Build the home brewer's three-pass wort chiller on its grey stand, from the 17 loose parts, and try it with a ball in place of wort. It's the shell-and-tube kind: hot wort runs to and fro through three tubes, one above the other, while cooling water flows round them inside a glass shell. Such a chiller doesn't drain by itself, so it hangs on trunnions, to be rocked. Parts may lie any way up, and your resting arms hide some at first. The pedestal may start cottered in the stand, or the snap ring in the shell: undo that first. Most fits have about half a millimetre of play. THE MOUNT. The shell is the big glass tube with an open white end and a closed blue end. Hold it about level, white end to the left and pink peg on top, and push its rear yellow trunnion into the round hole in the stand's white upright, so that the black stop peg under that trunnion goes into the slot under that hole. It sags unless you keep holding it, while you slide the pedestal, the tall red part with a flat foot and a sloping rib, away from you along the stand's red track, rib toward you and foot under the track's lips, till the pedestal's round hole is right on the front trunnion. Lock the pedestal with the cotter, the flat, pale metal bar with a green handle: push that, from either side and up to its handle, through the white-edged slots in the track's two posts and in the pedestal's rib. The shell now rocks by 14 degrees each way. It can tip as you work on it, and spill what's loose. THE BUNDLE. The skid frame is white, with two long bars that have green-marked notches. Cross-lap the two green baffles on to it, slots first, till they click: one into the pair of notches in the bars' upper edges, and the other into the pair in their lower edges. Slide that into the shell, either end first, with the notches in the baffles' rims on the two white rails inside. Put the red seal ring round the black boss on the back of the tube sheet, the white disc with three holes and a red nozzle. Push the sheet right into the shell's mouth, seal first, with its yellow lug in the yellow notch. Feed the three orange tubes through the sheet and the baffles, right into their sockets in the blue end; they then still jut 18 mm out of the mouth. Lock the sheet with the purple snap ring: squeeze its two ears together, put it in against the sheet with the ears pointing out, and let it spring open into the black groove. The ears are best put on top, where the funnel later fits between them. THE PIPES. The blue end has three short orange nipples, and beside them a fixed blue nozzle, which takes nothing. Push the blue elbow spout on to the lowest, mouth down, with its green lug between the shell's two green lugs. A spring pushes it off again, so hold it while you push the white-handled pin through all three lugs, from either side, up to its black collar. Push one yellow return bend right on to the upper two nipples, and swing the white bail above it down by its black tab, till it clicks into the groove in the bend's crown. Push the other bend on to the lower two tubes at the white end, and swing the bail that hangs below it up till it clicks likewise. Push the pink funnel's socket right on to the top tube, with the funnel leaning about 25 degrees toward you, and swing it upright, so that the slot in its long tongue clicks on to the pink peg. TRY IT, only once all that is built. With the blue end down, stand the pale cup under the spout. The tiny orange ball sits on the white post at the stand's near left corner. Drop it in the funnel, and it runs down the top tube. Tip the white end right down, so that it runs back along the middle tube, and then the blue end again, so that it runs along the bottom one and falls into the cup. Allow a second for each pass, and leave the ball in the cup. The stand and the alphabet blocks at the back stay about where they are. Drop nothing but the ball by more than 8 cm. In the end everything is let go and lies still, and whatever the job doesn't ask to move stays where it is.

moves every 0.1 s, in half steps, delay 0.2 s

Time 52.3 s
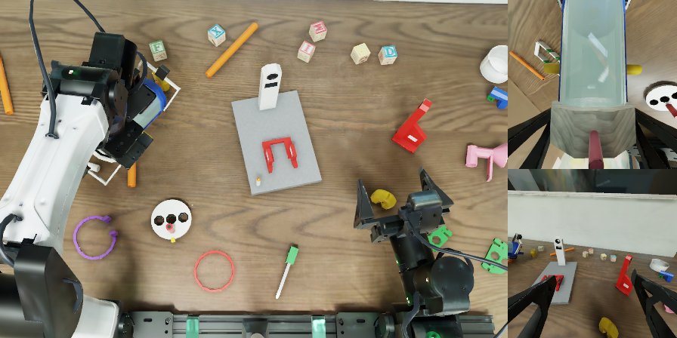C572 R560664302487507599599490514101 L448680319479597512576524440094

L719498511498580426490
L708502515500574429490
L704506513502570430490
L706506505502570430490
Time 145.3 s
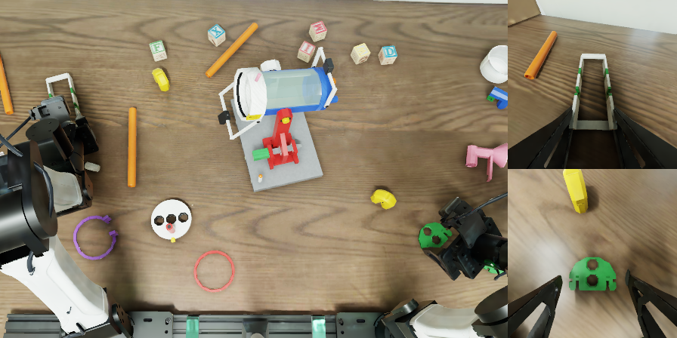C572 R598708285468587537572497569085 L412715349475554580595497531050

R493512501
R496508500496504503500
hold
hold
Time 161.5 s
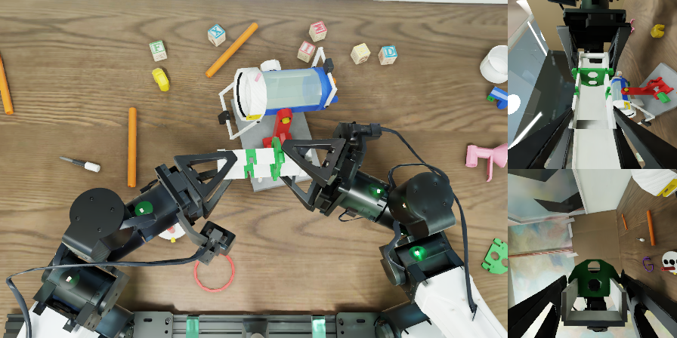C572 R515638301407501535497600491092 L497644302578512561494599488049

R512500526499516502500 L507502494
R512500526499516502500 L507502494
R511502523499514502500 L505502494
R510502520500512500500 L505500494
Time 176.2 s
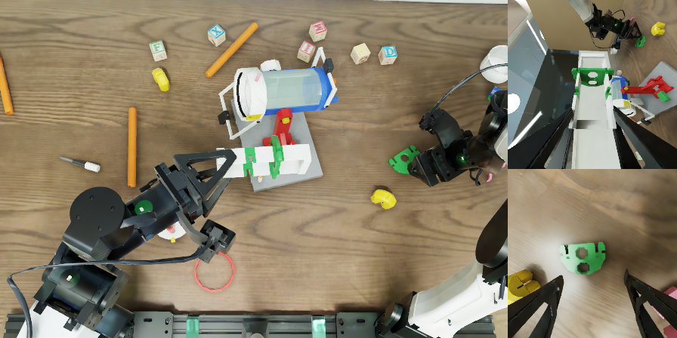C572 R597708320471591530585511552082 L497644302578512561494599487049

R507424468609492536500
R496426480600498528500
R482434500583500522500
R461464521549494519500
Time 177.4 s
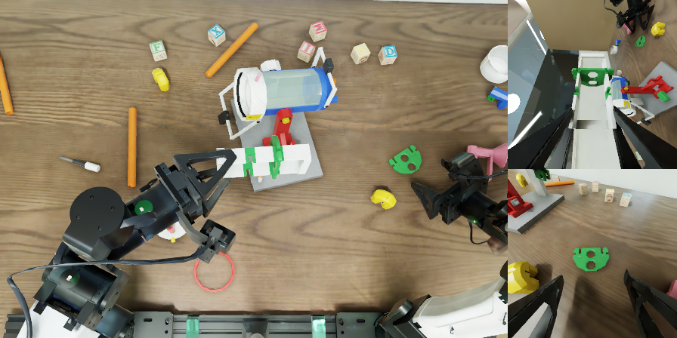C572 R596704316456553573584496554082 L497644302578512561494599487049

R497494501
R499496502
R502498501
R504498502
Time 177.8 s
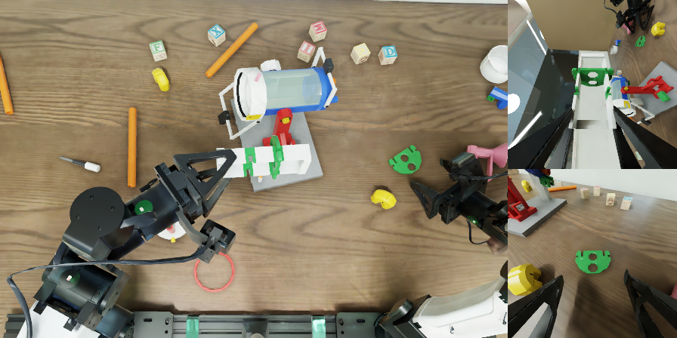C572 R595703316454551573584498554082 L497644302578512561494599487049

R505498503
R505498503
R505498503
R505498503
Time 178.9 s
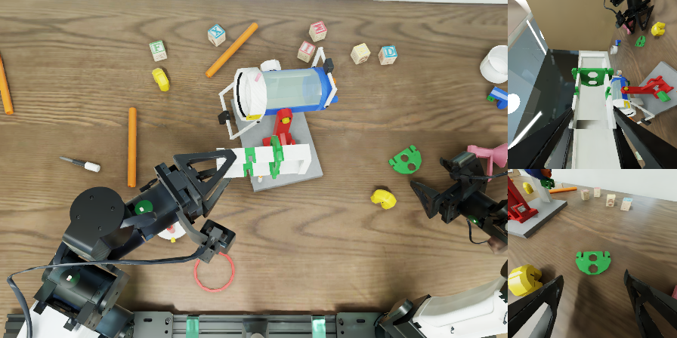C572 R596703317454550574584497554082 L497644302578512561494599487049

R462536524493502506500
R465538512489504510500
R471534501486506511500
R478528500488506507500
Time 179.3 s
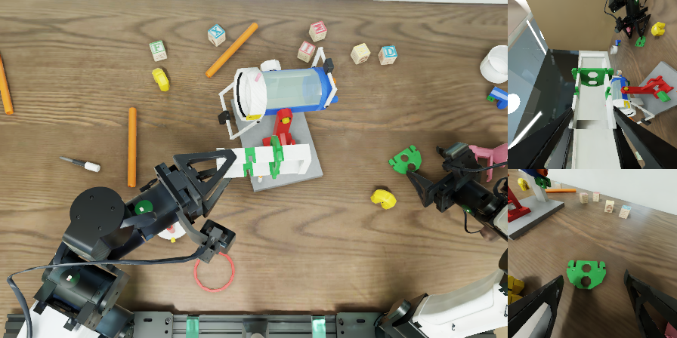C572 R593705323454548575583492556082 L497644302578512561494599487049

R480526500490504506500
R480526500491504505500
R480526500491504505500
R480524500491502505500
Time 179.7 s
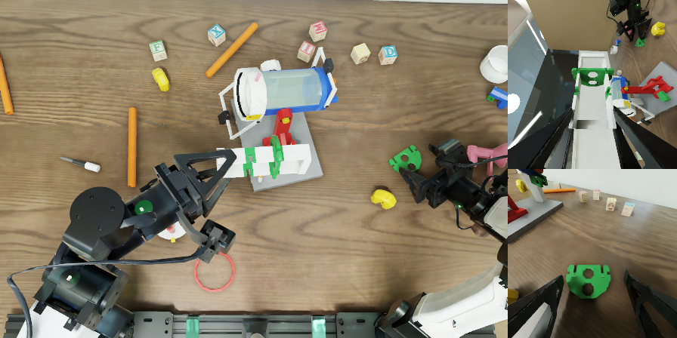C572 R591706325454548575583494555082 L497644302578512561494599487049

R480524500489502504500
R486520498492502503500
R491516496493502501500
R494514495493504501500
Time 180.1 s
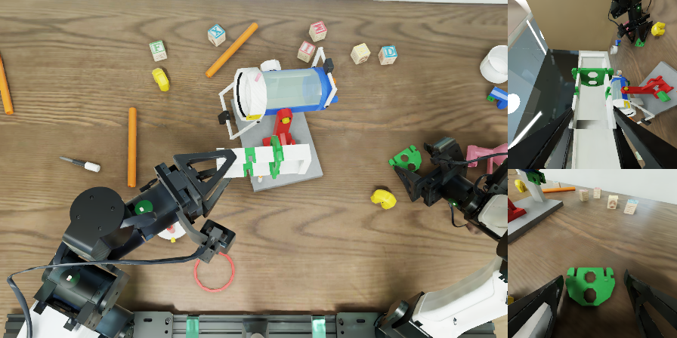C572 R589708327453548574583496555082 L497644302578512561494599487049

R494514495496502500500
R492512494
R493512492
R491512491
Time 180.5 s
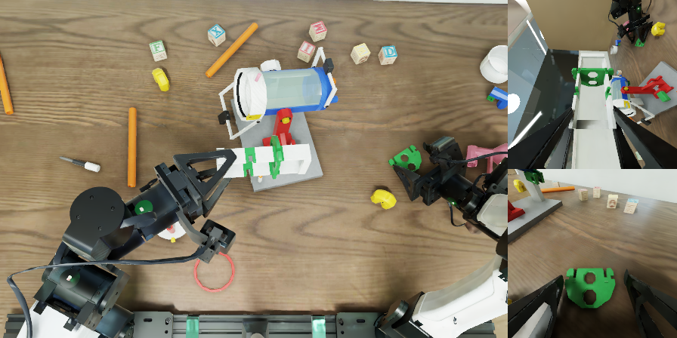C572 R590708327454548574584496555082 L497644302578512561494599487049

R494508495
R497506496
hold
hold
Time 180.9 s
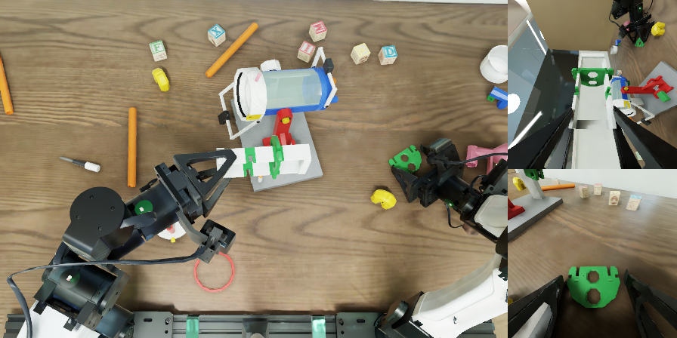C572 R589710326454550574584497554082 L497644302578512561494599487049

hold
hold
R500500500500500500460
R500500500500500500460
R500500500500500500460
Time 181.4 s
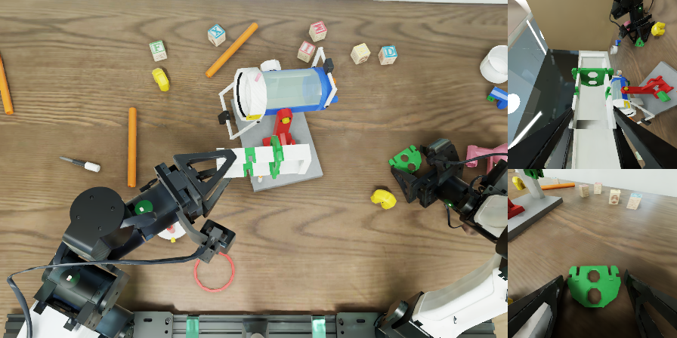C572 R589710326454550573584497554070 L497644302578512561494599487049

R500500500500500500460
R500500500500500500460
hold
hold
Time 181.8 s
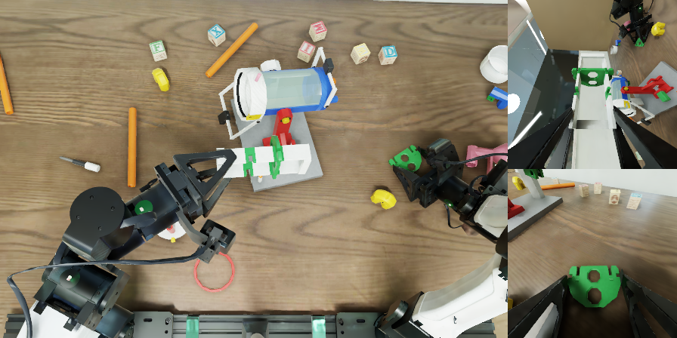C572 R589710326454550573584497554070 L497644302578512561494599487049

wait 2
R501458507504498500490 L503502512482492496490
R503416517511496501490 L508502526466484493490
R471386528498496519490 L519514525437476488490
R444366544485496537490 L522508519424466482490
R402366544459500558490 L521516508411452482490
R381368536442504570490 L516518503406440484490
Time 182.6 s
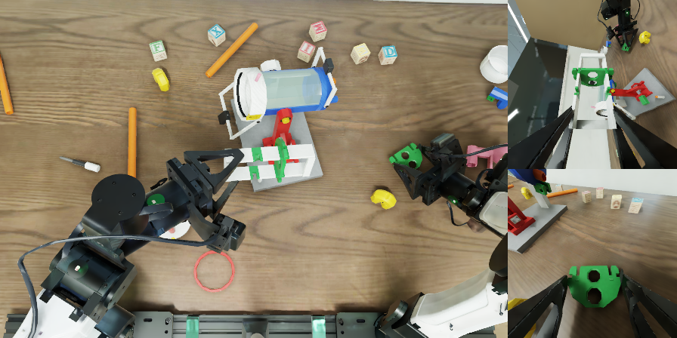C572 R581698327445552566582516555070 L502655301573537557494587451049

R369368520430510569490 L505516494411424487490
R366366507422512567490 L497514488418410492490
R368366488416514560490 L483502485437404497490
R372366477413514554490 L476488491456402499490
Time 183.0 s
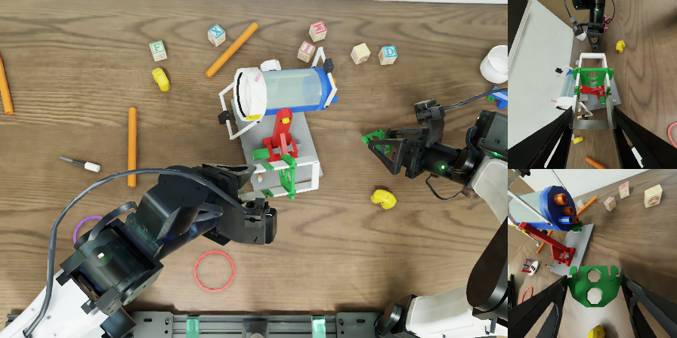C572 R562683329429554546570558540070 L504663292556567550507556417049

R377366457411516544490 L469478490477418498490
R380366445409514537490 L472474489489436495490
R389366432408514530490 L479472499499458493490
R395370423411514524490 L491472509504472491490
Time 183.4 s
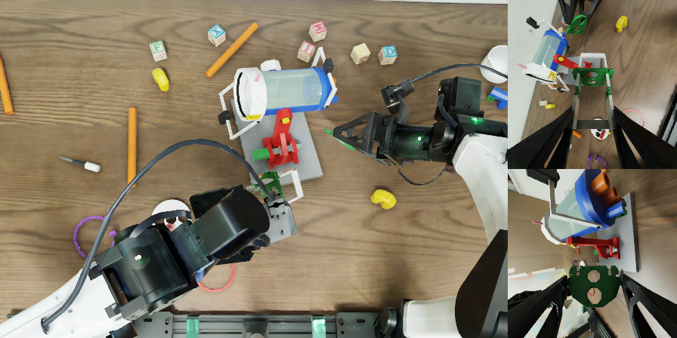C572 R541668323418554519555583497070 L501665284530582549534539414049

R413382423419514517490 L496474514505482494490
R426390423428514512490 L498478510504488495490
R439400418430514502490 L498478508504492495490
R446406408429512495490 L498478508504494495490
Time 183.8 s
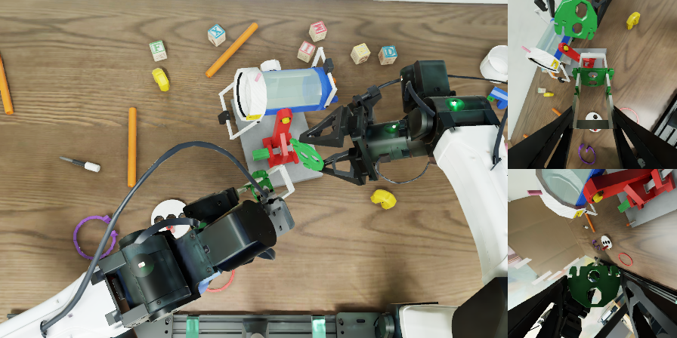C572 R526655310415552496548575454070 L500664284527581552543538418049

R450436414431512492490 L499482506
R450470428434512489490 L500488504
R459498461457510493490 L499494502
R467512486478508496490
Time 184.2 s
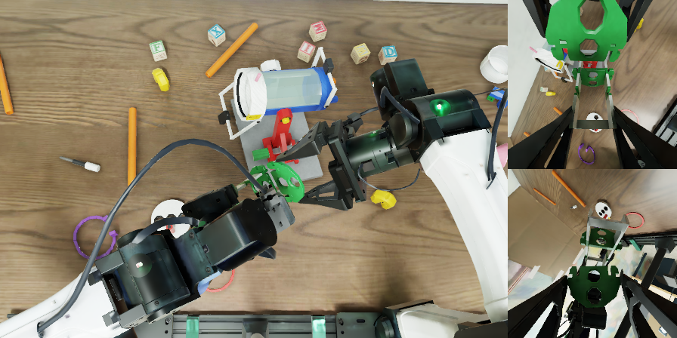C572 R516648297417552478550549429070 L500662285527580554546538420049

R481508498491506500490
R493498492494504499490
R499492493
R499492493
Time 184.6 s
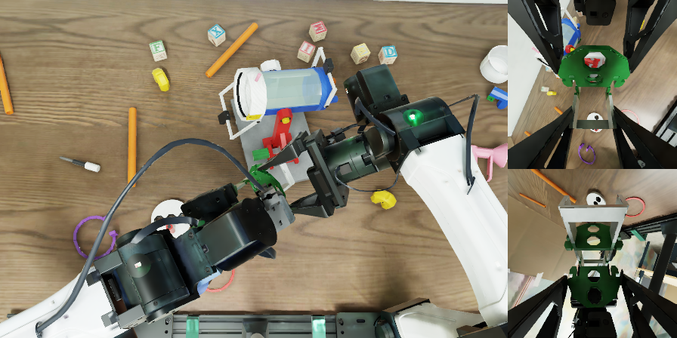C572 R512651295418551476548541423070 L500662286527580554546539420049

R499492493
R501490494
R501490494
R500490496
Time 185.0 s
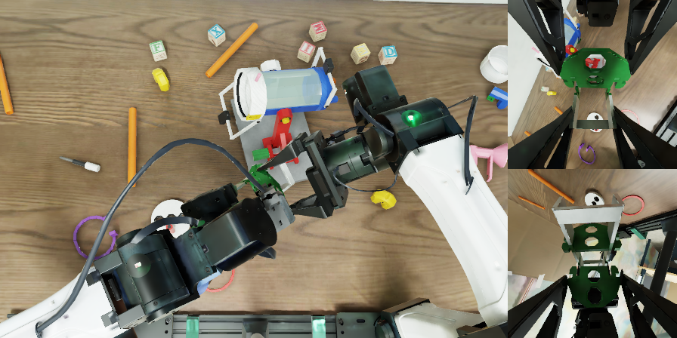C572 R512651295418551475548540422070 L500662286527580554546539420049

R500492496
hold
hold
hold
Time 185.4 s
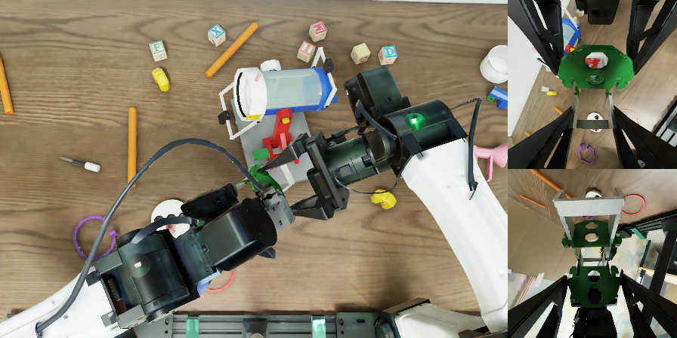C572 R512650295417551476548541422070 L500662286527580554546539420049

hold
R498494504504496502490
R495490506507492503490
R492502507503494504490
R488516512499498502490
R489518510
R493518506494500499490
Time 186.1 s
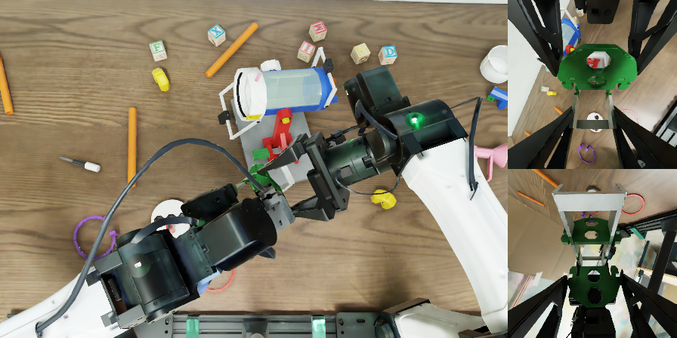C572 R512649295417551476549544425070 L500662286527580554546539420049

R496514503492500498490
R497514505494500499490
R497512505
R497512505494500499490
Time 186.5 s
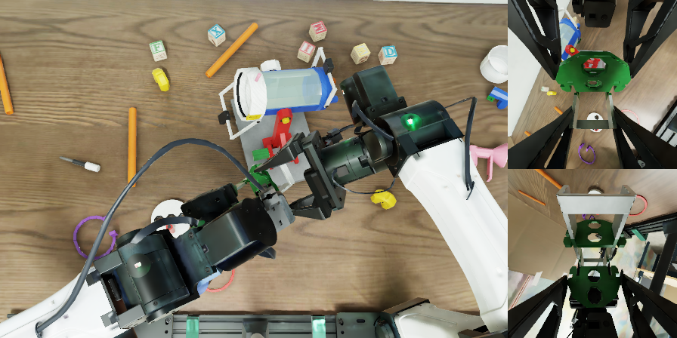C572 R511650295417551476549543424070 L500662286527580554546539420049

R498510504
R499506502
hold
hold
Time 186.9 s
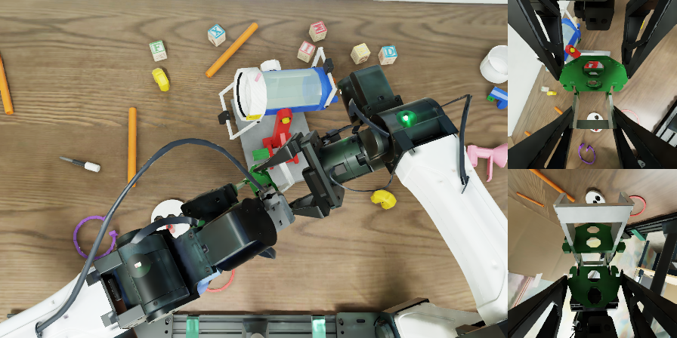C572 R511652295418551474549541423070 L500662286527580554546539420049

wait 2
R497502501
R495506502
R493508501
R492510498
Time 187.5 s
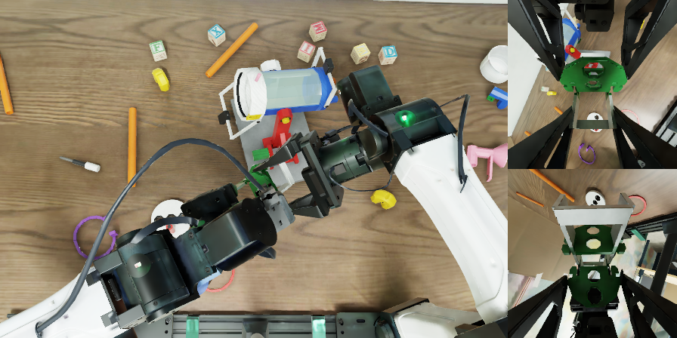C572 R511652296418551475549542424070 L500662286527580554546539420049

R492512498
R492512498
R494508499
R498504499
